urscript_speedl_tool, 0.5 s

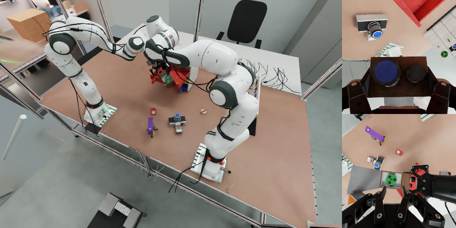R -34 633 832, 15 98 15, -53 -5 85, 54. L -46 711 879, 58 64 -51, 82 -42 39, 73. Camera 1069, 0 81 59, 100 0 0

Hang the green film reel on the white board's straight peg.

speedl(in_tool([0.001, -0.006, 0.020, 0.02, -0.05, 0.04]), a=5) # right
rq_move(95) # right
speedl(in_tool([0.002, -0.008, 0.001, 0.06, -0.02, -0.17]), a=5) # left
rq_move(160) # left
